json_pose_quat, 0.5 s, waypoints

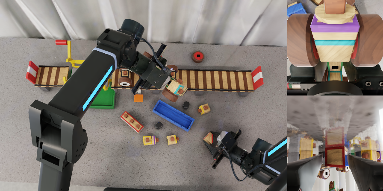R 261 -243 19, 59 64 -49, -73 68 1, 45. L 420 -65 226, -16 -73 -66, 69 -56 45, 31. Camera 150 3 845, 33 1 -94, -1 -100 -1
{"right": {"position": [0.261, -0.243, 0.019], "rotation": [0.462, -0.339, 0.793, 0.206], "gripper": 0.045}, "left": {"position": [0.420, -0.065, 0.226], "rotation": [0.346, 0.856, 0.314, -0.221], "gripper": 0.031}}

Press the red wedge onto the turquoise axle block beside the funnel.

{"right": {"position": [0.263, -0.245, 0.017], "rotation": [0.459, -0.342, 0.795, 0.199], "gripper": 0.000}, "left": {"position": [0.420, -0.065, 0.225], "gripper": 0.000}}
